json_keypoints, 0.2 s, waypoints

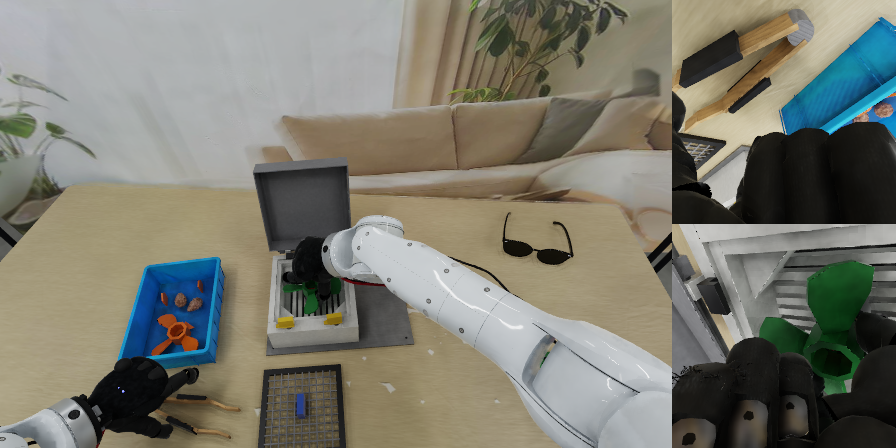R 513 66 70, -9 7 -99, -66 -75 1, 35, tips -20 -106 223, -15 -162 198, -1 -115 125, 6 -114 112, 16 -123 108. L 280 298 71, -4 -30 -95, 97 -22 3, 62, tips -29 106 210, -10 182 202, 0 121 121, 2 119 99, 18 123 95. Camera 87 -23 721, 68 5 -74, 1 -100 -5
{"right": {"points": [523.5, 57.5, 189.1, 531.5, 86.3, 69.7, 495.0, 45.2, 70.0], "thumb": [-20.5, -105.7, 223.2], "index": [-14.6, -162.2, 197.9], "middle": [-1.3, -115.2, 124.8], "ring": [6.2, -114.2, 111.6], "little": [15.5, -123.2, 108.5]}, "left": {"points": [284.8, 333.8, 185.2, 319.8, 289.0, 71.8, 239.7, 307.2, 69.7], "thumb": [-28.9, 106.2, 210.1], "index": [-10.0, 182.0, 201.5], "middle": [-0.2, 121.4, 120.7], "ring": [1.9, 118.6, 98.9], "little": [18.4, 122.6, 95.4]}}

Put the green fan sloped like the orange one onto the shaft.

{"right": {"points": [523.3, 56.8, 182.5, 526.7, 80.5, 63.1, 498.9, 49.4, 63.4], "thumb": [-21.0, -106.2, 223.2], "index": [-14.9, -162.7, 198.1], "ring": [6.1, -114.2, 111.5]}, "left": {"points": [284.8, 333.9, 185.2, 321.2, 288.8, 71.9, 238.4, 307.5, 69.7], "thumb": [-28.7, 106.3, 210.1], "index": [-9.9, 181.9, 201.5], "middle": [-0.2, 121.4, 120.8]}}
